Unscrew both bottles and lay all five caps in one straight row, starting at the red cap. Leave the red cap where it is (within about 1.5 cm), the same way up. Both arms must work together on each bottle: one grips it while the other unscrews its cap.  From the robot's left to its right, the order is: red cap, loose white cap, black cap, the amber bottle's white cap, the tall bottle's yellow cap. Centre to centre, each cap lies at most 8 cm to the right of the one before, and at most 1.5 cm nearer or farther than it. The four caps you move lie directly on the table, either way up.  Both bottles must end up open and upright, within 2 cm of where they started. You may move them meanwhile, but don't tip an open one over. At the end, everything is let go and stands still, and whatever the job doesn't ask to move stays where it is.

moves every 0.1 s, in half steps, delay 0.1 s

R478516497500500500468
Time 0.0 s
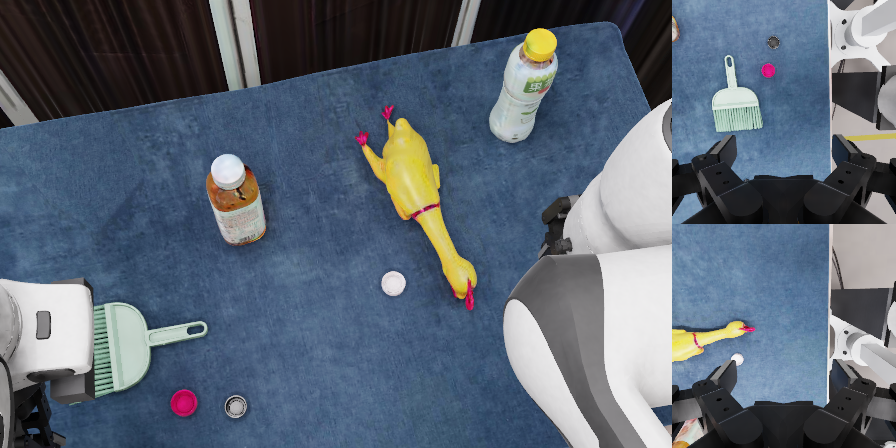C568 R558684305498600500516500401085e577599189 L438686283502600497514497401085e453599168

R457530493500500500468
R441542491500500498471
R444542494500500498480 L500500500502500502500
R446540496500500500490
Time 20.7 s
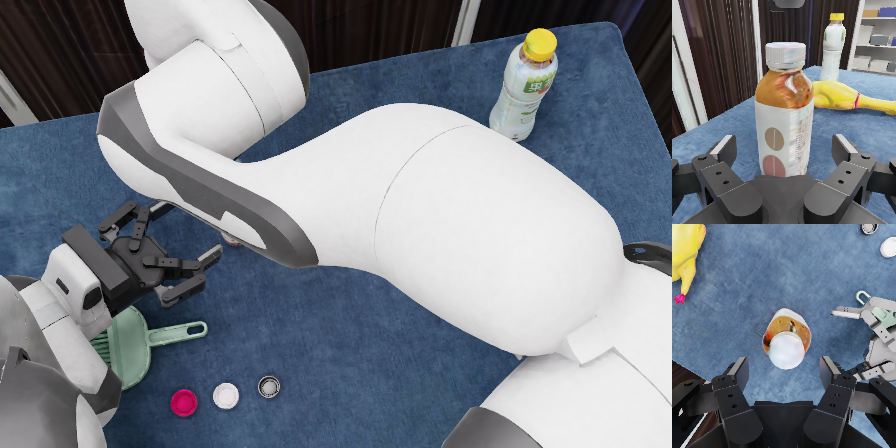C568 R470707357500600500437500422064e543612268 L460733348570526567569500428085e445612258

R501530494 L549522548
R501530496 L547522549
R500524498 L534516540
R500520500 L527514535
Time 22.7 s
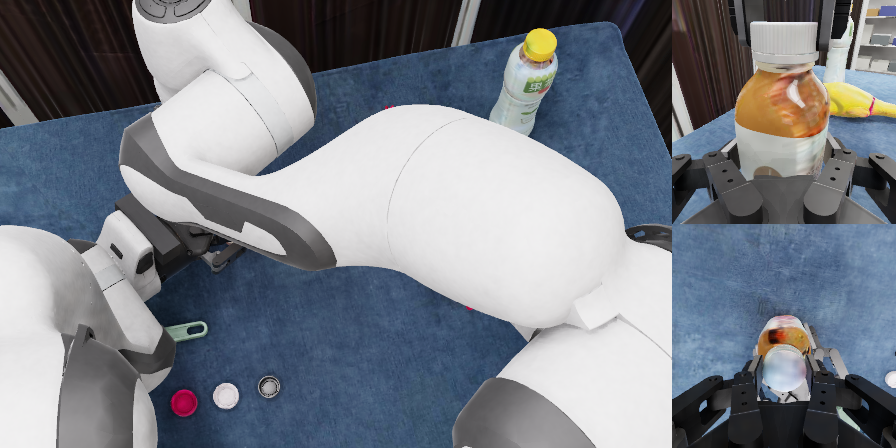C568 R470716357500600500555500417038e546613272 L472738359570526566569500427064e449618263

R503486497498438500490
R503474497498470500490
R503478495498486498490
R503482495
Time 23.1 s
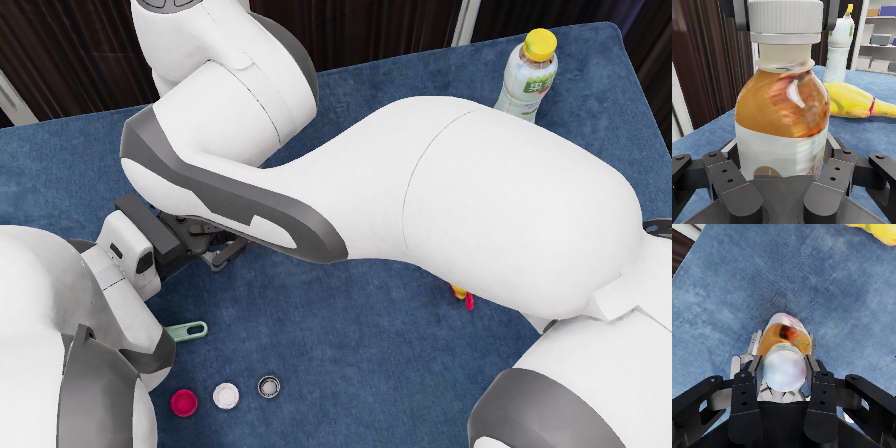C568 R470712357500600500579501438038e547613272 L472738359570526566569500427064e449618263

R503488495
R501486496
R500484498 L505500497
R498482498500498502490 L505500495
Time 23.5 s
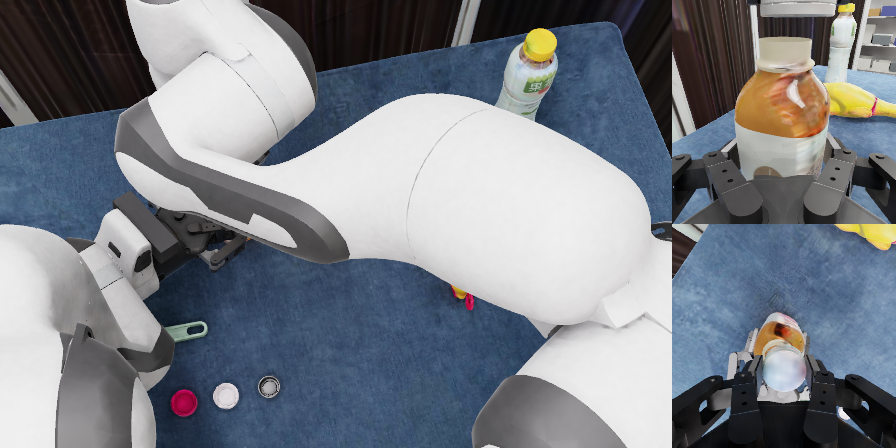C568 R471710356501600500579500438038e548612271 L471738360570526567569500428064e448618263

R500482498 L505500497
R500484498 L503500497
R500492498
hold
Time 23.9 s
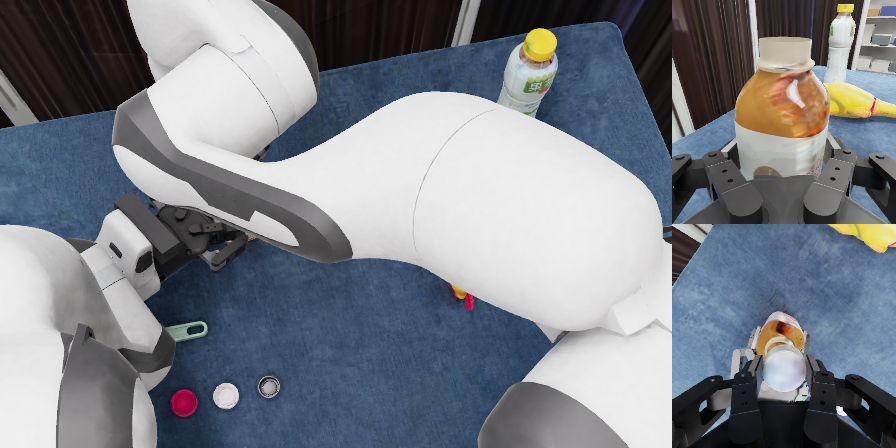C568 R471707356500600500579500439038e548611270 L472738360570526567569500428064e449618263

hold
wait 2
R510500473500508500490
R522498445500518500490
R529496435500520498490
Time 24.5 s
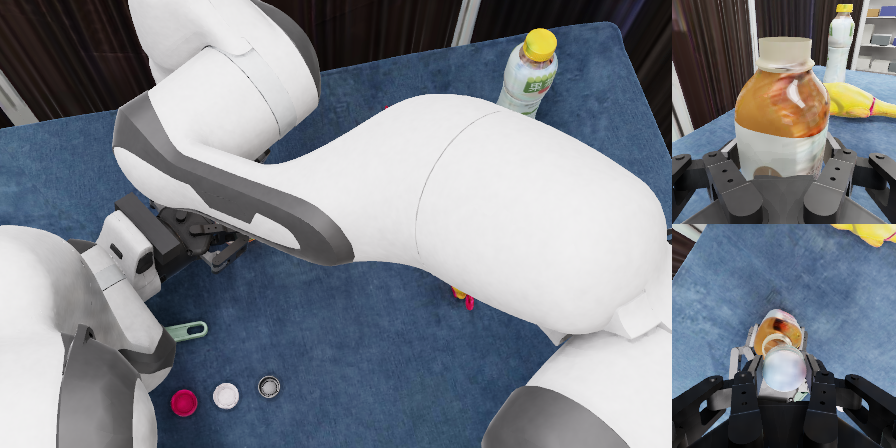C568 R473707351500600499575499434038e550609267 L472738359570526567569500428064e449618263

R528502437502520500490
R527512442502522500490
R529518441502524500490
R525524442502524500490
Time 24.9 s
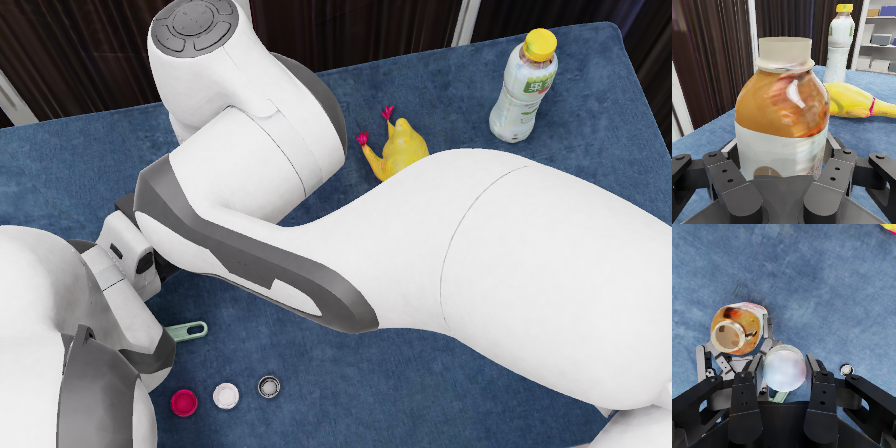C568 R479709338501600499563499422038e553602257 L472738359570526567569500428064e449618263

R522534447502524502490
R521542449502524500490
R520546455502522500490
R517548459502522500490
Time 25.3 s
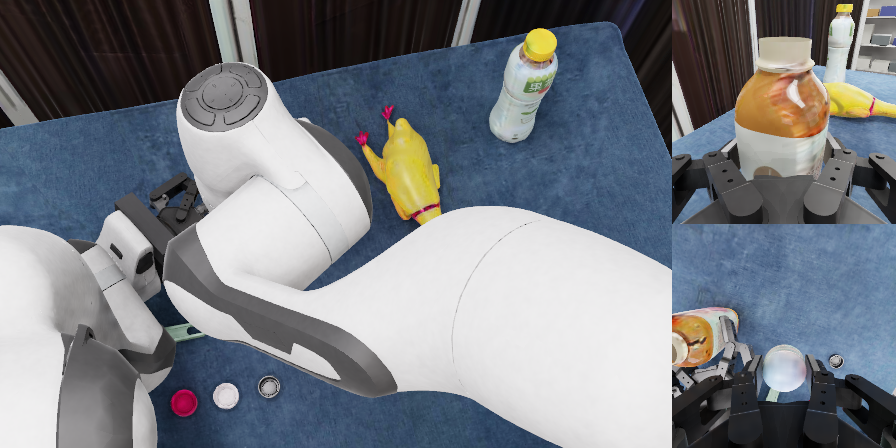C568 R483717327501600499549499413038e554599251 L472738359570526567569500428064e449618263

R518552463502522500490
R518554465502522500490
R515554467502522500490
R515556468502520500490
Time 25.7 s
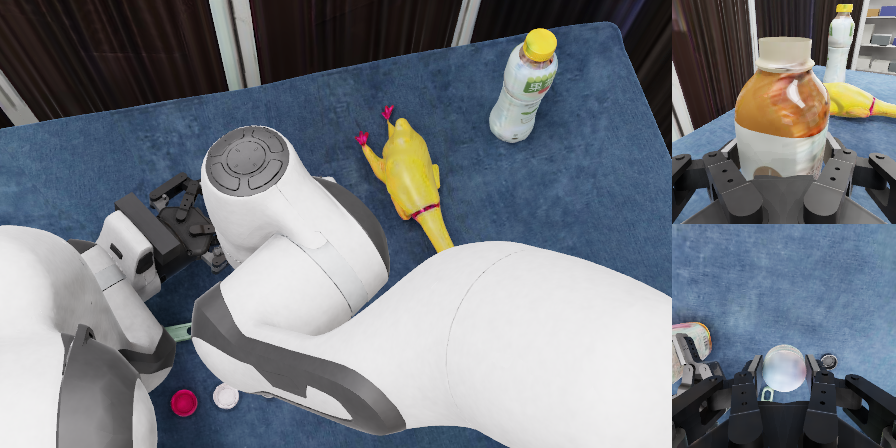C568 R487728319500600499533499406038e554598251 L472738359570526567569500428064e449618263

R515558468502520500490
R515556467502522500490
R516554465502520500490
R516550463502520500490
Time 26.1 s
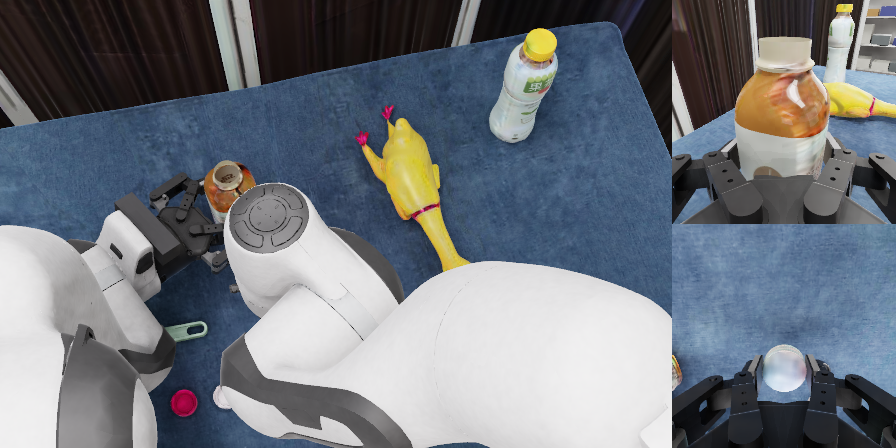C568 R490740311500600499518499402038e553600252 L472738359570526567569500428064e449618263

R519548461502522500490
R520544455502520500490
R520542453502518500490
R512542472502512500490
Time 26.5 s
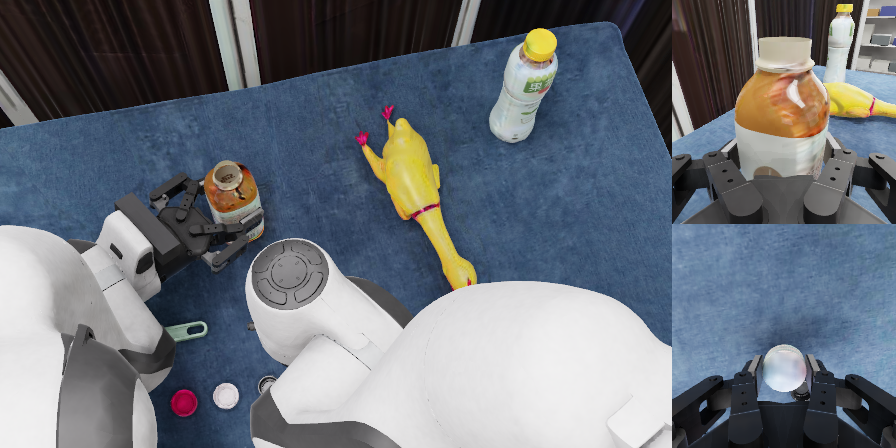C568 R495750302500600499503499400038e551601254 L472738359570526567569500428064e449618263

R506544491
R499528504
R499510504
R497496503502500498526
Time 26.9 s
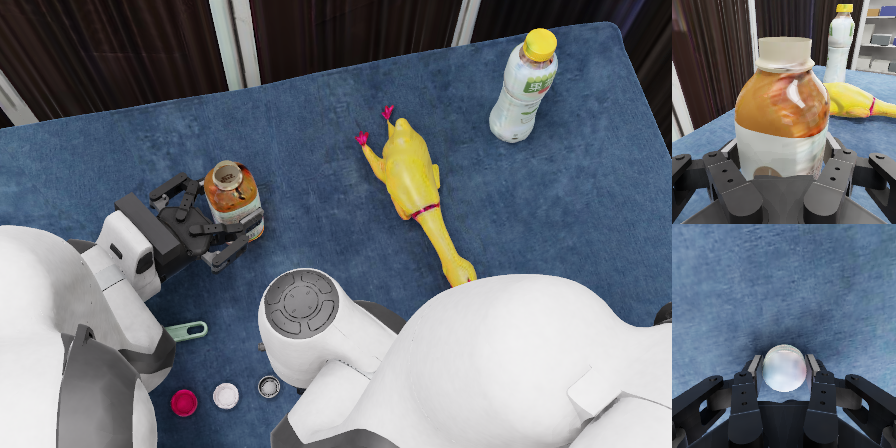C568 R495756301500600499501499400038e549603258 L472738359570526567569500428064e449618263

R500500502502500498526
R502500500500500500526
R500500502500500500519
R503478505500502500511
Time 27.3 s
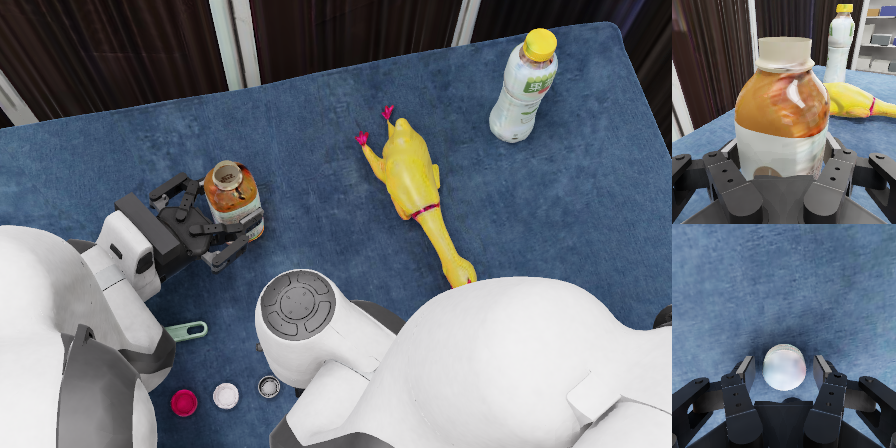C568 R495756301500600500501500400062e549602256 L472738359570526567569500428064e449618263

R505458507
R515450518500504500500 L500500500500500500521
R524460524 L500500500500500500521
R528474531500506500500 L500500500500500500521
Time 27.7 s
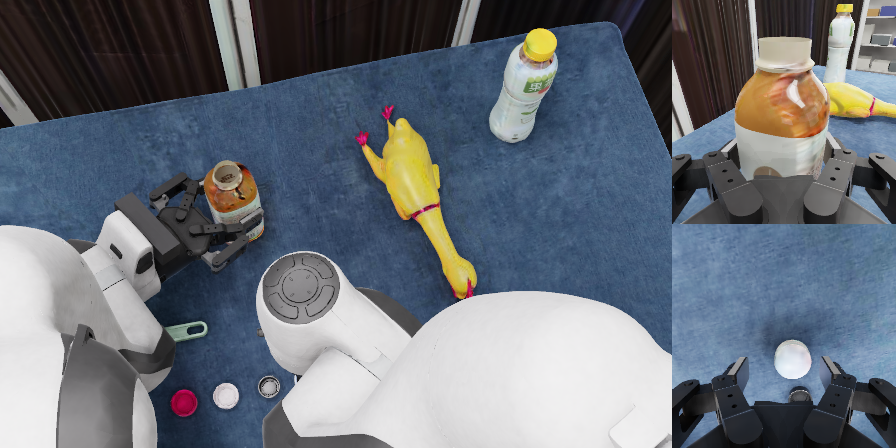C568 R498747304500600500499500400064e552599251 L472738359570526567569500428071e449618263

R529474535500508500500 L500502498500500500513
R529470537500508500500 L482496480
R531472537500508500500 L463488463
R531472537500508500500 L449478452
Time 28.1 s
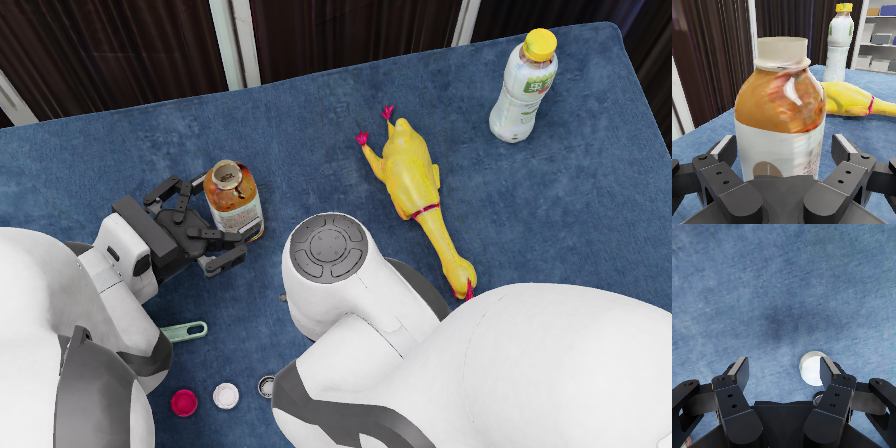C568 R504742312500600500492500400064e556598249 L468737356570526567569500428084e447616261

R529472537498508500500 L451476452
R531470537498506500500 L467464464
R531472537500506500500 L477450473
R529472535500508500500 L491436486
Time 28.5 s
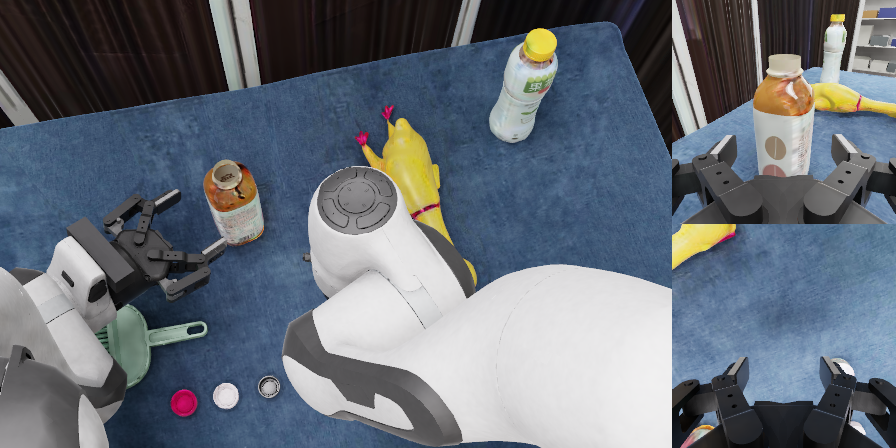C568 R510736321501600500487500401064e558597248 L460729348570525567569500428084e444610254

R529472535500508500500 L497434493
R528470539500508502500 L504434501
R531472537500508502500 L504434501500500498500
R529472535498508500500 L516440503
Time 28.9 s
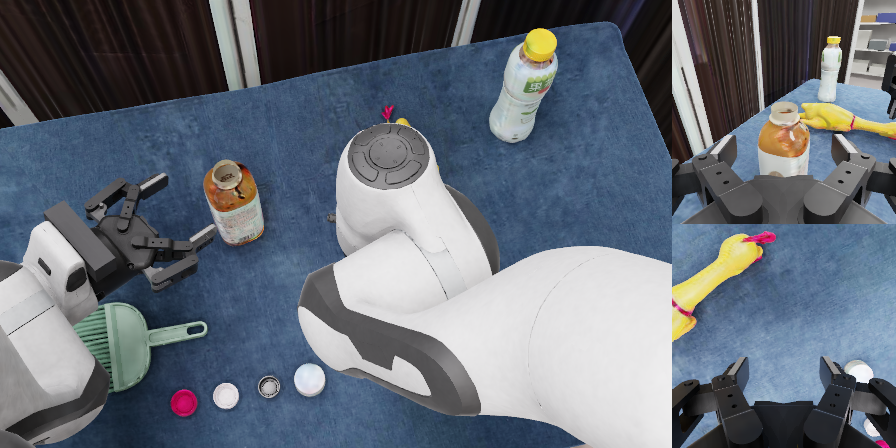C568 R516730329500600500480500402064e560596247 L460715348570525567569500428084e444602243

R529472537498508500500 L525444508
R529470537500506500500 L544456516
R531472537500506500500 L553462520502500500500
R529472535500508500500 L558478525
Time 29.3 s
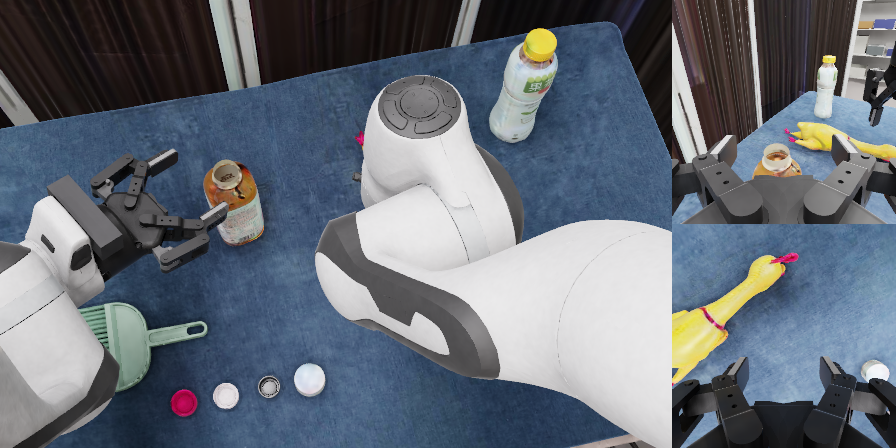C568 R523725336500600500475500403064e562596247 L468704351571524566568500427084e446599237

R527470537500508500500 L560484527
R529472537500508500500 L560492527500498498500
R529474537498508500500 L561496528
R528474539498508500500 L561502528
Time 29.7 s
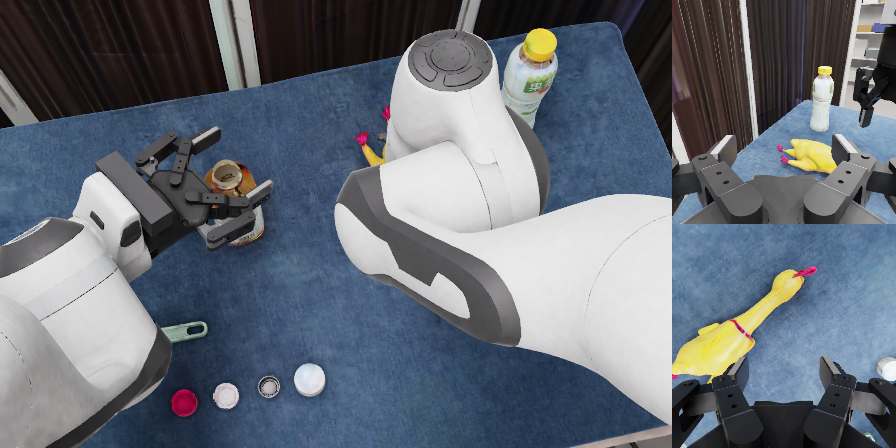C568 R529719344500600500469500405064e564596248 L481702356571523567568499427084e449599237

R528474539500508500500 L561502532
R528472539500508500500 L561502530502500500500
R529472537500508500500 L561506530
R528474539500508502500 L561508530
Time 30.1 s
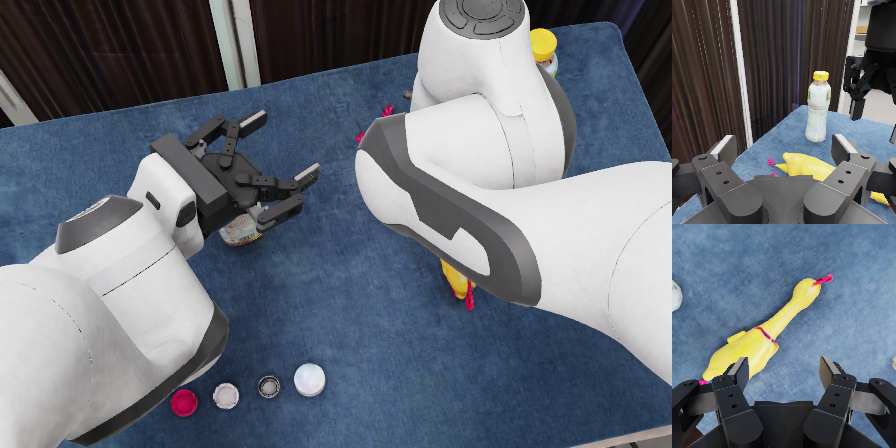C568 R535713353500600500463500407064e565597250 L494702361572522566568500427084e453601241

R529474537500508502500 L563506530500498498500
R529474537498506500500 L561508528
R528472539498506500500 L560512527
R528474539500508500500 L559514529
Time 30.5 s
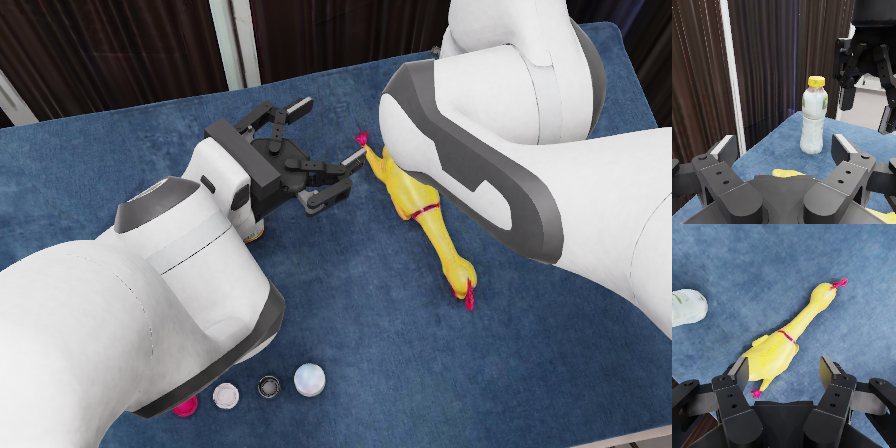C568 R541707360500600500458500409064e566598253 L507703366572521566568499427084e458604246

R530476539500508500500 L563514530502500500500
R528476539500508500500 L561518530
R528476541498508500500 L559520529
R532480542498508500500 L559520529500498498500
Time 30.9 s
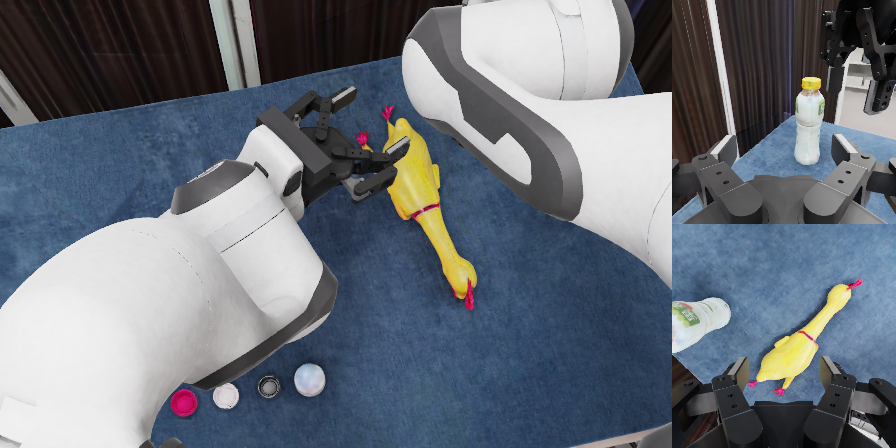C568 R547702369500600500452500412064e567599257 L520706372572521566568500426084e463609252

R532482542500508500500 L561520528
R531484544500510500500 L560524527
R532486542500510500500 L560524527
R531488544500508500500 L560524527502498498500
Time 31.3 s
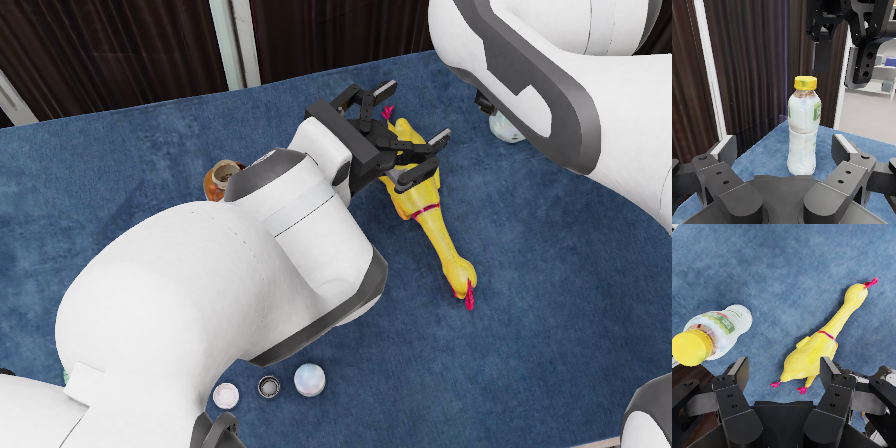C568 R554699378500600500446500416064e568602263 L533711377572520566568499426084e468616258

R531492544500508500500 L560528527
R531494544498508502500 L558530527
R531496544498508502500 L555528528
R519496527 L533514517
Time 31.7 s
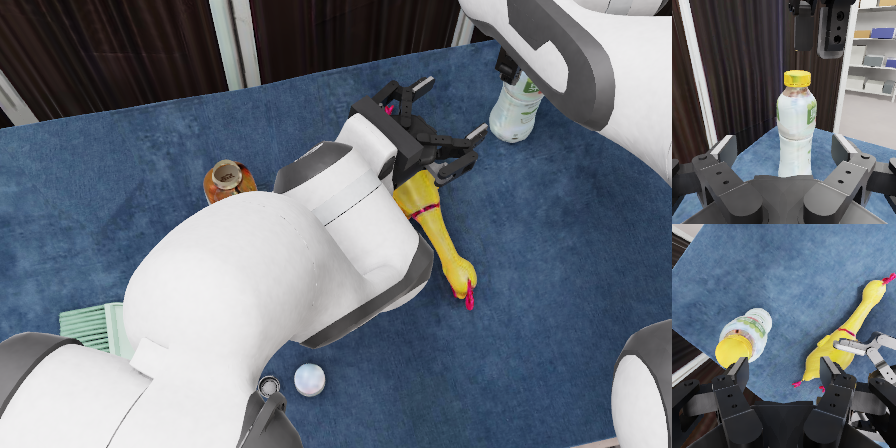C568 R561697387500600499441500419064e569606269 L545716382572518567568500426084e473623263

R514498521500504500500 L528516514
R512498519 L526516514
R519500525500504500500 L533520515502500498500
R514500519 L526516512
